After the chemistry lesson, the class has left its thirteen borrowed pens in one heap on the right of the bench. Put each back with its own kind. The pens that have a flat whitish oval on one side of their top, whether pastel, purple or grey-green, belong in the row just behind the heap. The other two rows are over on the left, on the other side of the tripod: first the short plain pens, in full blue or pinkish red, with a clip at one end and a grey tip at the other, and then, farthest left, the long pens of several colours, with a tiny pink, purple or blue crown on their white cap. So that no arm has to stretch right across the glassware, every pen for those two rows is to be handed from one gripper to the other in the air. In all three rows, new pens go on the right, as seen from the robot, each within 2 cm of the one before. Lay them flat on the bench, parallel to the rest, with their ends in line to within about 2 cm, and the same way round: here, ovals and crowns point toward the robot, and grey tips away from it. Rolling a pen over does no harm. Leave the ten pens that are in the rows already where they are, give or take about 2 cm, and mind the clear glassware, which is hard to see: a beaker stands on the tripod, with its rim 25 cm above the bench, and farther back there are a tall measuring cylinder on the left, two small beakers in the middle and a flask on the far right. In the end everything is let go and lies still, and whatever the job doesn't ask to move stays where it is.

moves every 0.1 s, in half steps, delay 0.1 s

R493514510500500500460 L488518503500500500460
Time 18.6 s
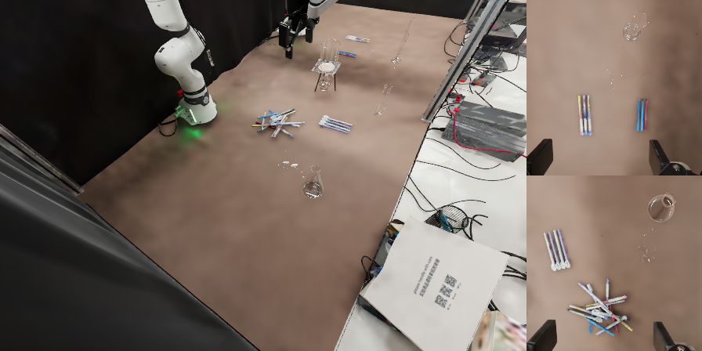C554 R519598430502599510431509428088e417542489 L665603636494600506446502416088e573545703

R486528520498498499460 L476536508498500499460
R472554540497498501460 L451568514499500497460
R456572559496496500460 L427592523497500496472
R436590578494496499473 L400614532495500496488
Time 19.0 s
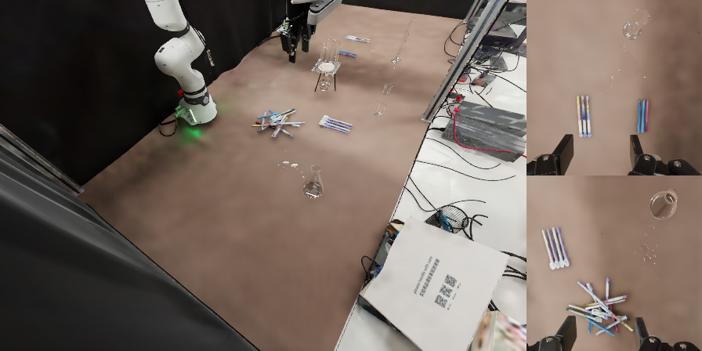C554 R518607434501599511432509427042e414542491 L662614637494600507445502417045e569544705

R422600589490496497482 L381626541494498495500
R411606597490496497493 L372632545494498495500
R406610599487496498500 L368634548494498495500
R406612599487496498500 L371634547493498492500
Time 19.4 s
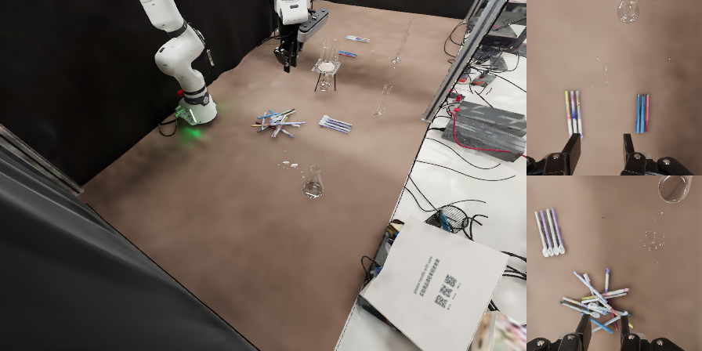C554 R511621445500600510434507425030e405541496 L649632641495600506444502417043e560541710

R410612596487496498500 L374634546493496492500
R411612593488496497500 L377632543493496492500
R413610589488496497500 L379630544492496494500
R416608588488498497500 L391618539492498494500
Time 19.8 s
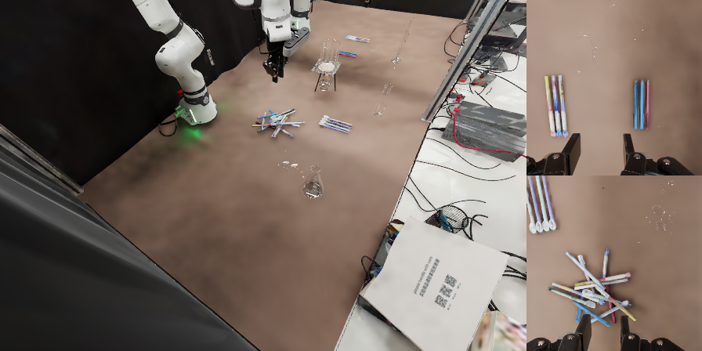C554 R500640459498600507437504422030e394541503 L632655646497600504445501417043e551540716

R417606586488498497500 L401606535494498495500
R425592577488498497500 L423576527495496493500
R432580567489498495500 L440552520494496495500
R448556548489498495500 L462520511495496496500
